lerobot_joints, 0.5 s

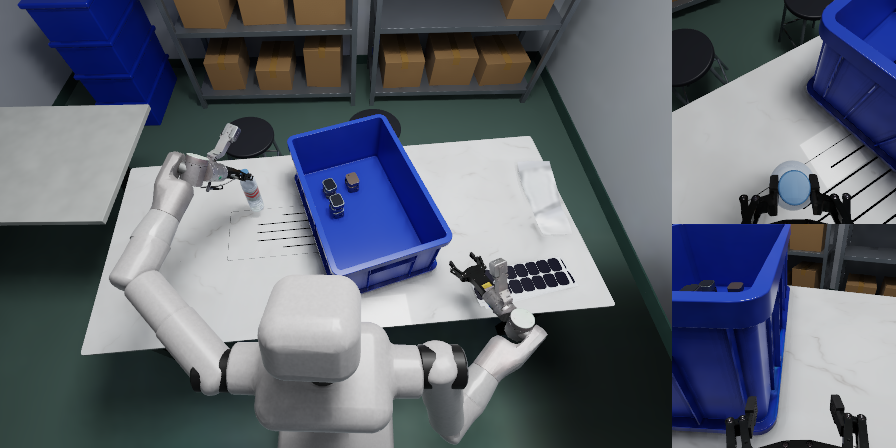R joints -19 13 49 -101 9 13 69, 362 -432 144, 89 36 -26, 38 -93 1, 70. L joints -99 48 100 -60 -82 50 -20, 656 298 251, 57 -27 -78, -43 -90 -1, 29. Camera -105 -40 1193, 51 2 -86, -1 -100 -2
{"right_j1.pos": -18.7, "right_j2.pos": 12.7, "right_j3.pos": 48.6, "right_j4.pos": -101.1, "right_j5.pos": 8.8, "right_j6.pos": 13.0, "right_j7.pos": 68.5, "right_grip.pos": 100, "left_j1.pos": -99.4, "left_j2.pos": 47.8, "left_j3.pos": 100.3, "left_j4.pos": -60.4, "left_j5.pos": -81.9, "left_j6.pos": 49.9, "left_j7.pos": -19.6, "left_grip.pos": 42}

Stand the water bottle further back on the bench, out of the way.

{"right_j1.pos": -18.7, "right_j2.pos": 12.7, "right_j3.pos": 48.6, "right_j4.pos": -101.1, "right_j5.pos": 8.8, "right_j6.pos": 13.0, "right_j7.pos": 68.5, "right_grip.pos": 100, "left_j1.pos": -93.2, "left_j2.pos": 36.0, "left_j3.pos": 97.3, "left_j4.pos": -41.4, "left_j5.pos": -84.8, "left_j6.pos": 49.2, "left_j7.pos": -14.3, "left_grip.pos": 0}
